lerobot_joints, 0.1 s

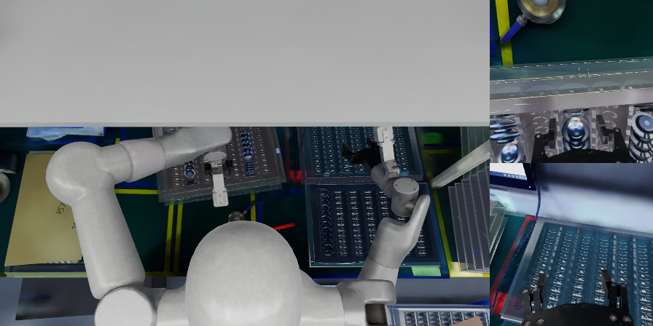R joints -5 14 25 -117 -14 54 53, 459 -335 170, 79 21 -58, 26 -97 0, 71. L joints -99 20 126 -86 0 -19 -55, 411 92 79, 0 0 -100, -14 99 0, 52. Camera 36 4 1222, 33 0 -94, -1 -100 -1
{"right_j1.pos": -5.2, "right_j2.pos": 13.6, "right_j3.pos": 25.1, "right_j4.pos": -117.2, "right_j5.pos": -14.1, "right_j6.pos": 54.1, "right_j7.pos": 52.9, "right_grip.pos": 100, "left_j1.pos": -98.6, "left_j2.pos": 19.9, "left_j3.pos": 126.4, "left_j4.pos": -85.9, "left_j5.pos": 0.2, "left_j6.pos": -19.3, "left_j7.pos": -55.1, "left_grip.pos": 73}

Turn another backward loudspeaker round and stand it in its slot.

{"right_j1.pos": -5.2, "right_j2.pos": 13.6, "right_j3.pos": 25.1, "right_j4.pos": -117.2, "right_j5.pos": -14.1, "right_j6.pos": 54.1, "right_j7.pos": 52.9, "right_grip.pos": 100, "left_j1.pos": -98.7, "left_j2.pos": 20.3, "left_j3.pos": 126.2, "left_j4.pos": -87.5, "left_j5.pos": 0.5, "left_j6.pos": -18.2, "left_j7.pos": -55.4, "left_grip.pos": 74}
